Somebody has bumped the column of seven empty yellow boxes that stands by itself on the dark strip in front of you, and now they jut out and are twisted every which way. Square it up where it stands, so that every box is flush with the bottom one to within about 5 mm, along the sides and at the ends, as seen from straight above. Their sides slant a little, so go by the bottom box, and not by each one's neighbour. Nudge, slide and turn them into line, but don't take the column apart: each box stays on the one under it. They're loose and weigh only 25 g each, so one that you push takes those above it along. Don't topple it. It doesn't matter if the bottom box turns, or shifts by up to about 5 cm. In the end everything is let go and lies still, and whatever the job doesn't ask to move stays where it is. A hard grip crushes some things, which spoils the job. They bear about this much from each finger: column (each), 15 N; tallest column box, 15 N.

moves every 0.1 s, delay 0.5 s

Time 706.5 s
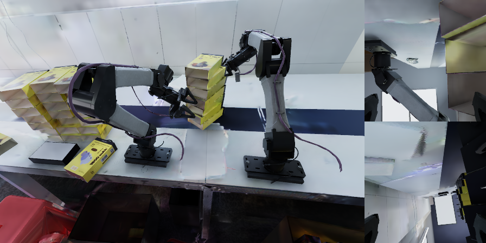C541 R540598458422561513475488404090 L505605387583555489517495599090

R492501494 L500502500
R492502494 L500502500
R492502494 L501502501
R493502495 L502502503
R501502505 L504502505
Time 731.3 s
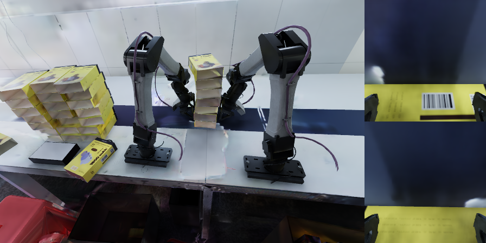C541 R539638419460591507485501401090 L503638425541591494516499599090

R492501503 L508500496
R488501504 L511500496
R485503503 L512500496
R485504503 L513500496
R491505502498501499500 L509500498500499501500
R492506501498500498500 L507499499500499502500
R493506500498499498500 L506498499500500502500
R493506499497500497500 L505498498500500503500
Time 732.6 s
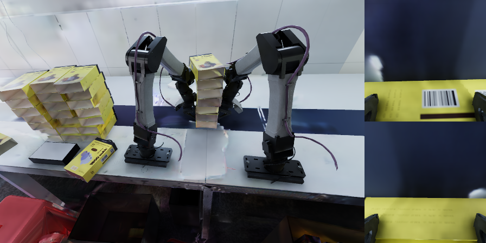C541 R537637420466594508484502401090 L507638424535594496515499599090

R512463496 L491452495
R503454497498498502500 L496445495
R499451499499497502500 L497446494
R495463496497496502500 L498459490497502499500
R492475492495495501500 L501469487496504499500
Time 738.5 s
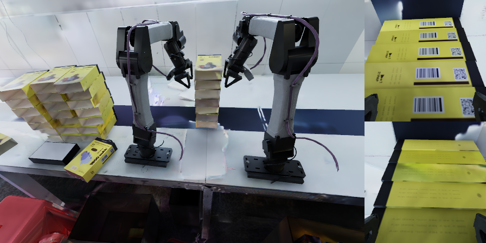C541 R545591423457590509488504401090 L498592427545589492518499598090

R520476483509497509500 L478480492509501487500
R515479485508497508500 L483484491508501488500
R511481487508497507500 L486486492507500490500
R508484488507497506500 L489488493507500492500
R506486489507497505500 L492488494507501492500
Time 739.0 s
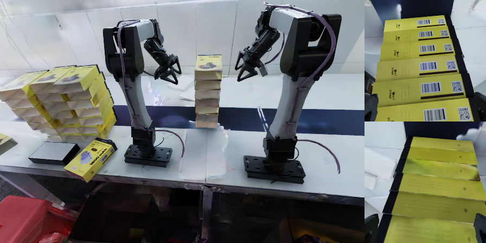C541 R557582420448583518487513402090 L485585427559581500516489598090

R504488490507497505500 L493489494508501493500
R503489491507497505500 L494490495508501493500
R502490492507497505500 L495491494508501493500
R502490493507497504500 L495491495508501494500
R502490493507497504500 L495491496508501494500
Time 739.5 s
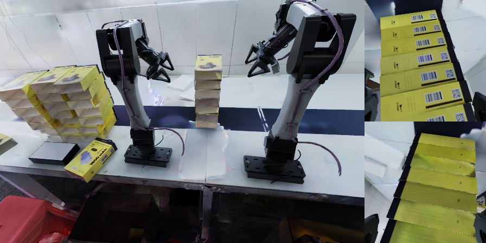C541 R564576417442578526486522403090 L479581426567574505514480597090

R501491493506497504500 L496492496506500495500
R499493493504498503500 L498493496505500496500
R496494494503498502500 L499494495503500497500
R495495495502498502500 L500495495503500498500
R496495495 L500495495502499498500
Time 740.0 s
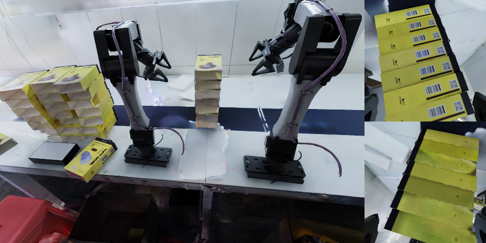C541 R567574416439573530487529405090 L476580426572569510513473595090

R496496495 L499495495
R497496495 L499496497
R498497497 L500497499
R499499499 L500500499
hold
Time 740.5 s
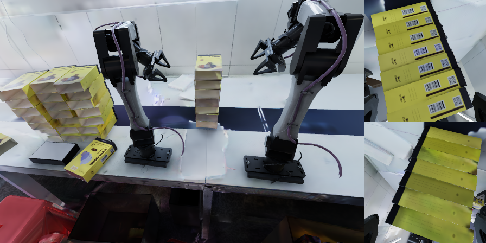C541 R567573415438572531488531406090 L476579426574567510513470595090

hold
hold
hold
R492501491497504503500 L506499490497496499500
R483502482495508506500 L512498479494492497500
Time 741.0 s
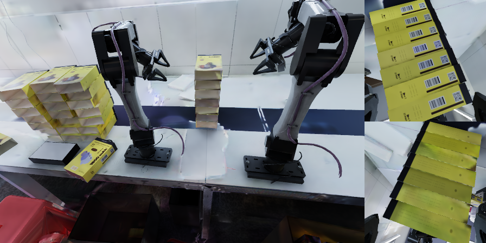C541 R566572414436570532489532406090 L476578425574566512512469594090

R475501473495508508500 L518496468493492496500
R470497471496507508500 L522494465493493496500
R467497473496505508500 L524495466492495496500
R467499474495503508500 L523497467491497496500
R468500474494501507500 L523497467491498496500
R468500474494500507500 L523497466491499496500
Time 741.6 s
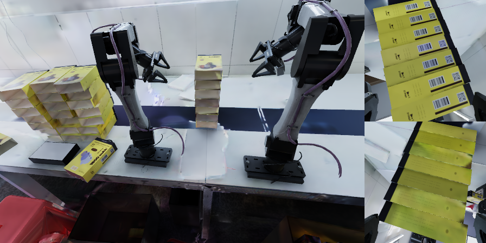C541 R563574408435569532483527405090 L477578418575565514507472596090

R477500483495501506500 L517498477492499497500
R476501482495499506500 L517498477492501497500
R474501480494498506500 L519499475491503497500
R468502473493495507500 L523499467490505497500
R477499481495497505500 L517497477493503497500
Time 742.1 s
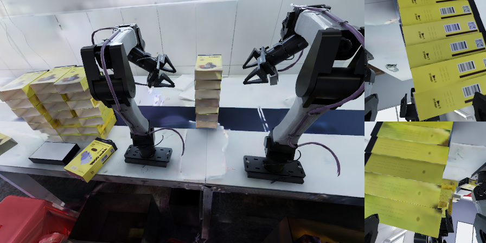C541 R550573394430565529480520404090 L486576402577563510505479598090

R476499482494497505500 L517496478492504498500
R475500484493496506500 L519498479490505498500
R475502484492495505500 L519499479490506498500
R476500493492496506500 L520498487490504498500
R477498501492498506500 L521498496491502498500
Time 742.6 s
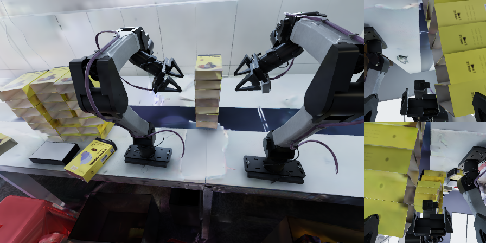C541 R541574385425562522483514402090 L493575391579561500511485598090

R482499505493499505500 L518498501493501499500
R490500512495500503500 L513499510495500499500
R495500516497501502500 L509500515496499500500
R497499515 L507500516
R498497514 L506497514
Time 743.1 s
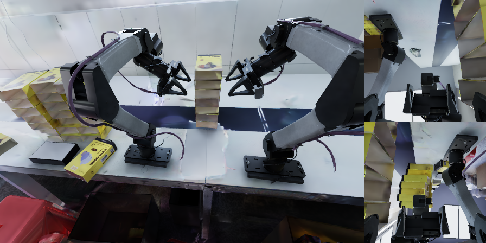C541 R531574377420559510491505401090 L500574381580558487520495598090

R499494513 L505494513
R499494513 L505492512503499498500
R499494513 L505494512503500498500
R499495512 L504495513
R499494512 L504495513
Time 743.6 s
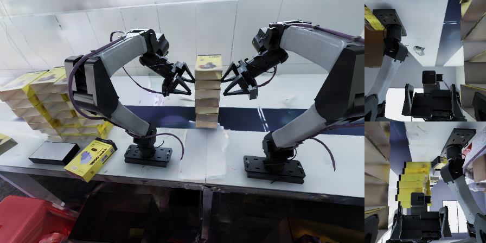C541 R529576380419558507491499400090 L502576383580558482520502598090

R499494513 L504495513
R500494513 L504495511
R499495511 L504495510
R499495509 L504495509
R499495507 L504495508
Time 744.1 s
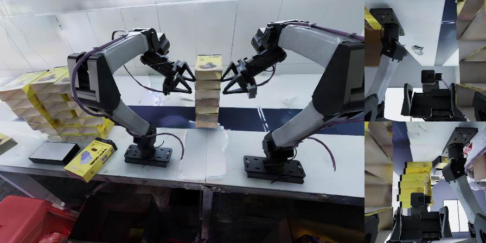C541 R529576382418558506491498400090 L503575385580558483520502598090

R499495507 L503495508
R499495507 L503495507
R499495507 L503496506
R499496506 L502498503
R499498504 L501499502
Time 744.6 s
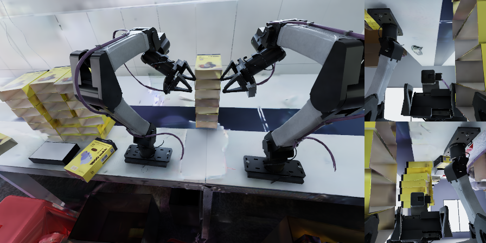C541 R529576384418557507491498400090 L503575387580557483520501598090

R500499502
hold
hold
hold
hold
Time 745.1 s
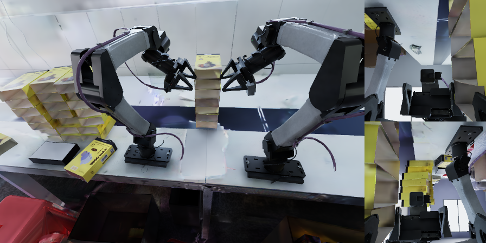C541 R529575385418557508491500400090 L504574388581557484520499598090

R498500489 L499500489
R497500479 L497500479
R507500480503502497500 L488501482503497501500
R517502484504504495500 L480503489504495503500
R527505501504507493500 L475506508505492505500
R534508515504509491500 L472508523505490507500
R529508516503506492500 L477508522506492507500
R528505519504504491500 L478505525507494507500
R529505521504504491500 L477505527507495508500
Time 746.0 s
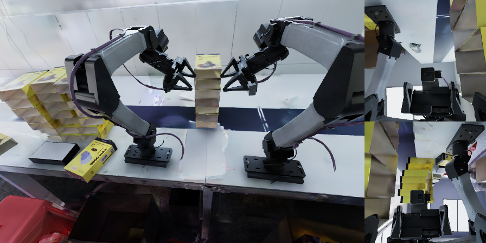C541 R530572381418556512490506401090 L502571385582556489518493598090

R530504523504504491500 L476503531507495508500
R531504524504503491500 L476504532507497509500
R532504525504502490500 L476504532507498509500
R531503524504501490500 L476504531507499509500
R530504523503499490500 L476504530507500509500
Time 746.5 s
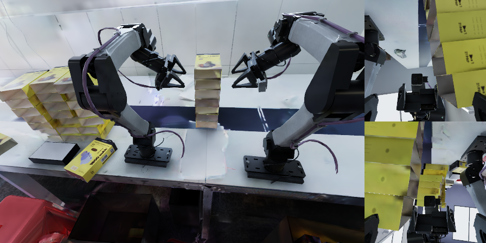C541 R542572390424560525479513403090 L493572396581559503505487599090

R527504521503498491500 L478505527506502509500
R525505518502498491500 L480505524505502508500
R520505513501498492500 L483505519503503508500
R513505506500498494500 L487505510502502506500
R511505504499497494500 L489505506502503506500
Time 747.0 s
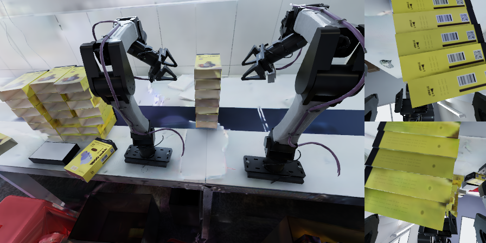C541 R554571403430563534476523406090 L485571411577563514500478598090

R511505503499496494500 L490506504501504506500
R511505504499496494500 L490505506501504507500
R510506502499496494500 L490506506501504507500
R508506501498497495500 L490507504501504506500
R508505501498497495500 L490506503500503506500
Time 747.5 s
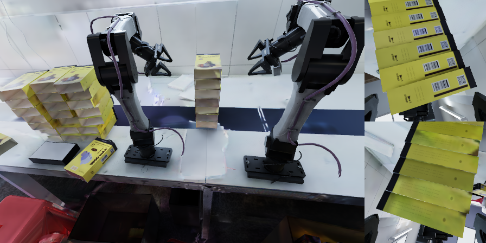C541 R561571410433565536479529407090 L480570420574565517503472596090

R508506501498497495500 L491506503500503506500
R508506500498497495500 L492506502500503506500
R506507498497498496500 L493506499499502505500
R504506496497499496500 L494506498499501505500
R503506495497500497500 L494506497498501504500
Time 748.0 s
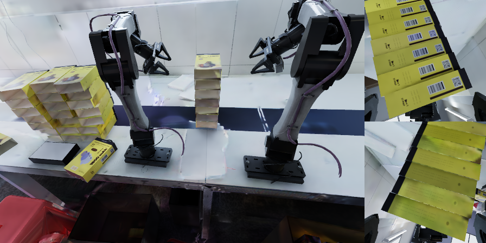C541 R565570414434567535484532407090 L478570424573567516508468595090

R502506495497500497500 L495506497498501504500
R502505495497500498500 L495506497498500504500
R502505495497500498500 L495507496498500504500
R502505496497500498500 L496506497498500503500
R501504497 L497504497
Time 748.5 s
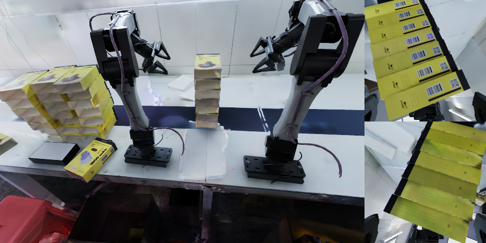C541 R566570415435568534487534407090 L477570426572568516511466593090

R500503498 L498503498
R500502499 L499502498
hold
hold
hold
